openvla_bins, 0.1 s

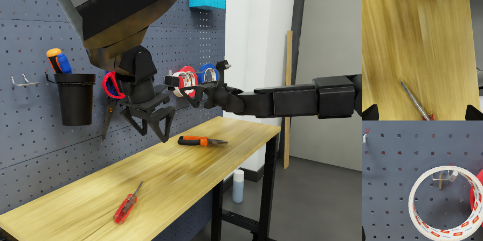R 36 -100 899, -81 -30 50, 57 -23 79, 96. L -62 30 652, 21 86 46, 72 18 -67, 69. Camera 348, 0 -96 -28

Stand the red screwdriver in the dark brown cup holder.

128 129 128 128 129 130 248 128 129 126 125 138 135 179
